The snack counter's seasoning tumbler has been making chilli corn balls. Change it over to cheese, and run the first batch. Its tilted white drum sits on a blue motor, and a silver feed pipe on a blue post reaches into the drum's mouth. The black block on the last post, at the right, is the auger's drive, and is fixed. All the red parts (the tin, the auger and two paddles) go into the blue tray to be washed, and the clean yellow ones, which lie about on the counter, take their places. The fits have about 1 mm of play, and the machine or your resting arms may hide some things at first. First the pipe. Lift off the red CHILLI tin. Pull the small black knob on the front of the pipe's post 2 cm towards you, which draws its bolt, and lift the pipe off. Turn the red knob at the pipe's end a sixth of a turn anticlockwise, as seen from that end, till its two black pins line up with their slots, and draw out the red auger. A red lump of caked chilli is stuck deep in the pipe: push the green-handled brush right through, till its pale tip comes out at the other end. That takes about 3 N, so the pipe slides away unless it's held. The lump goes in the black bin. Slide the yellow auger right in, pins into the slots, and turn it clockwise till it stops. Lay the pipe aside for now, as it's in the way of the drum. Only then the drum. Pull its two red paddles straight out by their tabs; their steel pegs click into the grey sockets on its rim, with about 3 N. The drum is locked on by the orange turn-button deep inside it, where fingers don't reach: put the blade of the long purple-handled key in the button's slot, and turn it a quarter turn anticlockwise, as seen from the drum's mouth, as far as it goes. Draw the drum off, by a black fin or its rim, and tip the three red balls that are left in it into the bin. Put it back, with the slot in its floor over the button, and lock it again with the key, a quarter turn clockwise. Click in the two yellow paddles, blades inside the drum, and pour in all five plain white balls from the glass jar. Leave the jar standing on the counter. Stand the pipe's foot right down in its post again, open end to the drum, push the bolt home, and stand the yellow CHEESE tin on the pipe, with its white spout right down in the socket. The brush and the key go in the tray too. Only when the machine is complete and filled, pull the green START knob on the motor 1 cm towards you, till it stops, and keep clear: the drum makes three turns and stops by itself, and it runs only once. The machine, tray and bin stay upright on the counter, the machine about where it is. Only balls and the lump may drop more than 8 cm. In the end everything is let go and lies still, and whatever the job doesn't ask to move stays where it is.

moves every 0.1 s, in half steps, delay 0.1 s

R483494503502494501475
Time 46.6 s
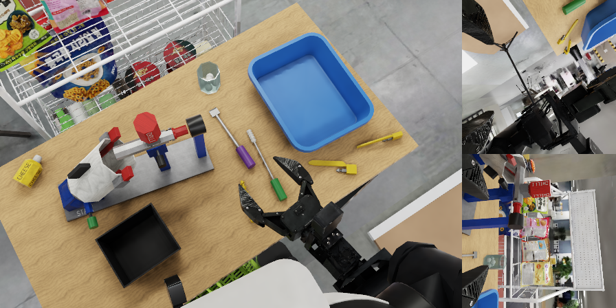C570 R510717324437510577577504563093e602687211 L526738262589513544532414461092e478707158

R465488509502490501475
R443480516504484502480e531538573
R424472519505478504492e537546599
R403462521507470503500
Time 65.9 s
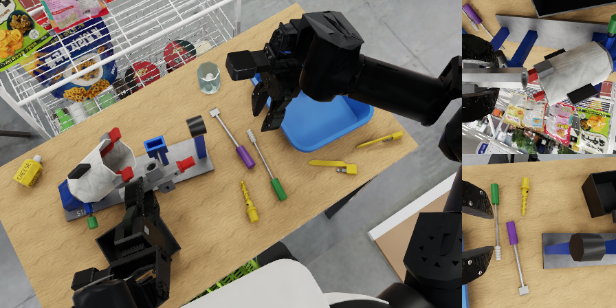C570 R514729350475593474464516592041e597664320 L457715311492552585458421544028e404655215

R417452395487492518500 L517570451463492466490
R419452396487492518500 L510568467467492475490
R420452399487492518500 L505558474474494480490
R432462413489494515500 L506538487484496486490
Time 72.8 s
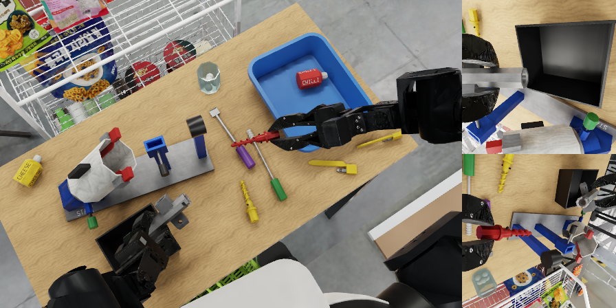C570 R527728348421560512482459590019e624629306 L462734298506578562436455563028e403657209

R606550582464550497490
R601552582465552495490
R596554584469552495490
R590558579471548496490
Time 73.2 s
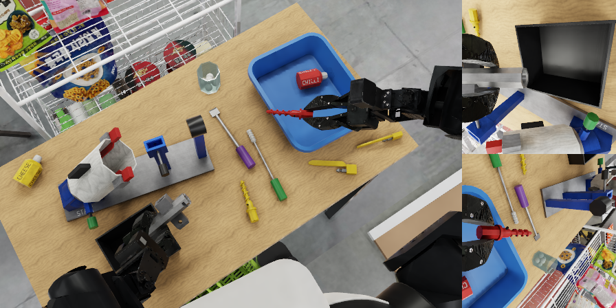C570 R545737364428565523514481597018e624630305 L462734298506578562436455563028e403657209

R581560578474546495490
R559554564481540494490
R539546550485532494490
R518544528491520496490
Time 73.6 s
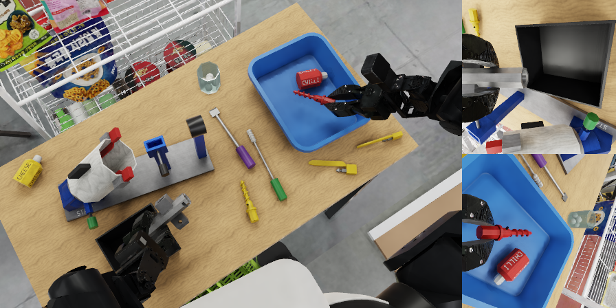C570 R560750377440573532543497590018e625638305 L462734298506578562436455563028e403657209

R505542518497510497490
R499542506
R499536506
R500518504
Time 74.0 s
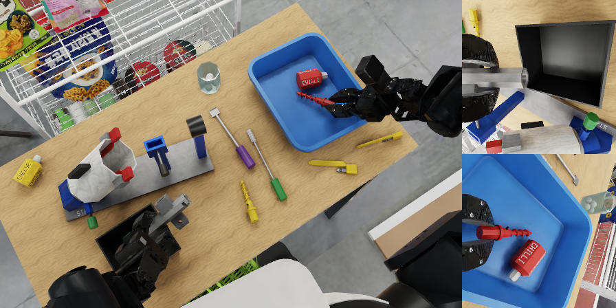C570 R562759379444575534549498587018e625646305 L462734298506578562436455563028e403657209

R500504504
R499498502
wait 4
R499500502502500501514
R499500502502500501512
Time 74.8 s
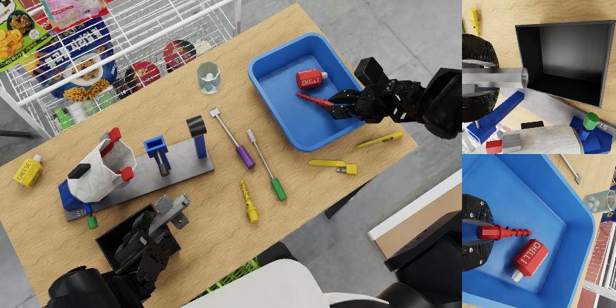C570 R562760380443575534550498587019e624649305 L462734298506578562436455563028e403657209

R501502498500500500510
hold
hold
hold
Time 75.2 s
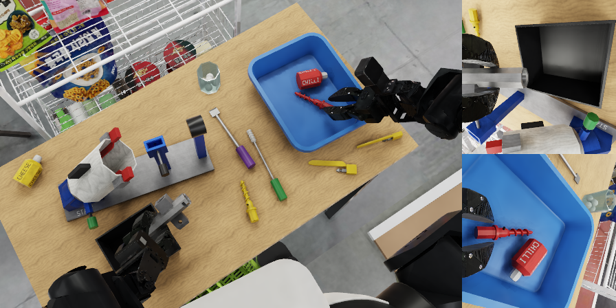C570 R562760380443575534550498587029e625646305 L462734298506578562436455563028e403657209

hold
R513484490
R525466483
R526454472498506499512
R516450459496510498512
R488450438495514498508
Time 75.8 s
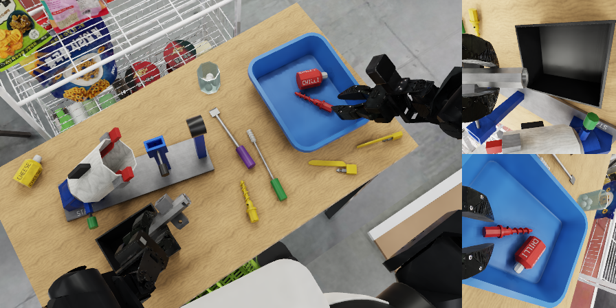C570 R567750376445575537554498584038e624633305 L462734298506578562436455563028e403657209

R468450424495518498500
R442456398494522499500
R430462386494524499500
R419480372493524501500
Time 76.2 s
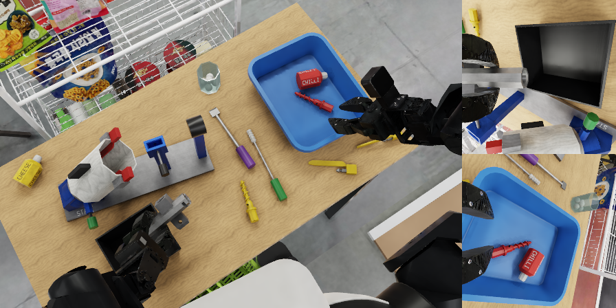C570 R560742362454577544566497575040e622619305 L462734298506578562436455563028e403657209

R419492377495524502500
R421512373494524504500
R424524376497526503500
R432540382496524505500
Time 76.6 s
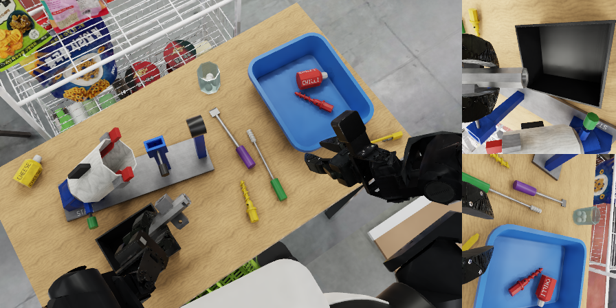C570 R544743335466578552582497558040e624630304 L462734298506578562436455563028e403657209

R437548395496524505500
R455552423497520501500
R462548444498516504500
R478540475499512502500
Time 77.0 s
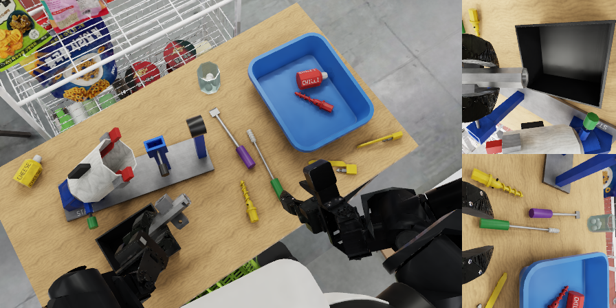C570 R535751320471578556589500546040e626656300 L462734298506578562436455563028e403657209

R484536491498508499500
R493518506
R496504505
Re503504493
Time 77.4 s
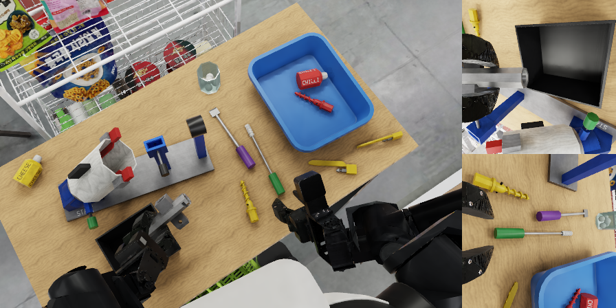C570 R532757318474578557591500541040e624667296 L462734298506578562436455563028e403657209

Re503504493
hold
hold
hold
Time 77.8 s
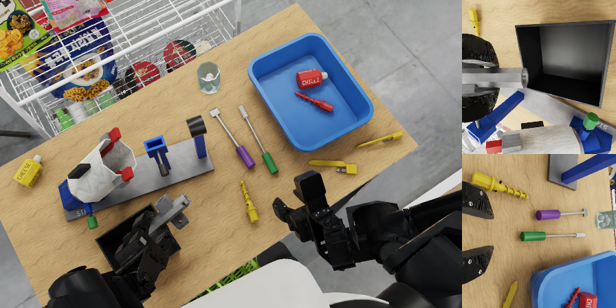C570 R532757318475578557591500541040e625668295 L462734298506578562436455563028e403657209

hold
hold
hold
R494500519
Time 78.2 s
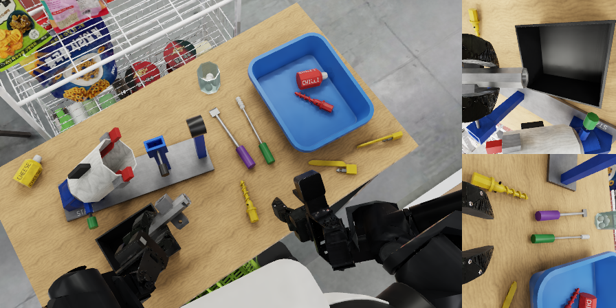C570 R532757318474578557591500541040e625668295 L462734298506578562436455563028e403657209

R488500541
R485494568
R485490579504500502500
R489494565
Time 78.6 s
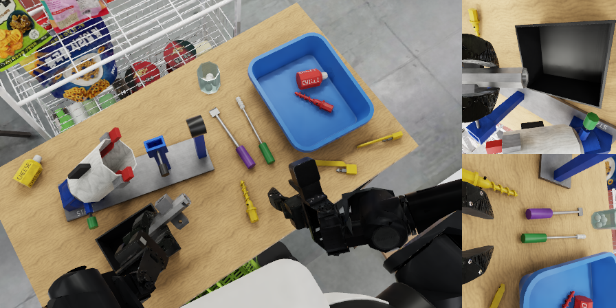C570 R530757327474578556591501542040e623667297 L462734298506578562436455563028e403657209

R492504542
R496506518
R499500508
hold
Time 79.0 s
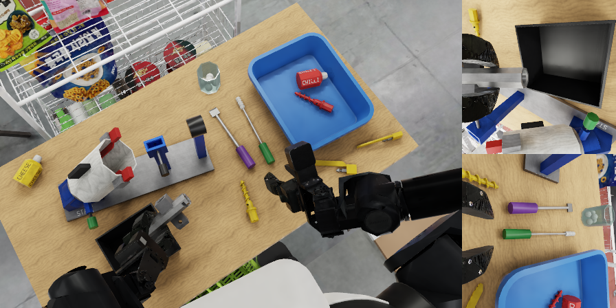C570 R528757334473577558591500542040e622668298 L462734298506578562436455563028e403657209

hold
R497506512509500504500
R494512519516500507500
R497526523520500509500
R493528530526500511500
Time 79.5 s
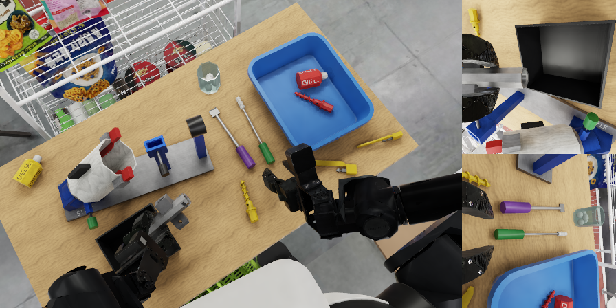C570 R526757338470570564591500542040e621671297 L462734298506578562436455563028e403657209

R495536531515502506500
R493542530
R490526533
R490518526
